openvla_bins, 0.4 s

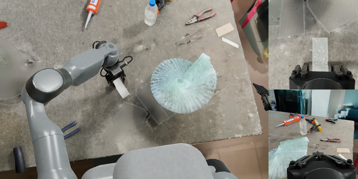R 473 -18 1027, -45 -62 65, 86 -50 12, 0. L -78 -28 1345, 15 43 89, -83 54 -12, 49. Camera 1313, 0 -23 -97

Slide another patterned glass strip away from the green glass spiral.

128 128 128 128 128 128 0 116 136 127 128 129 135 128
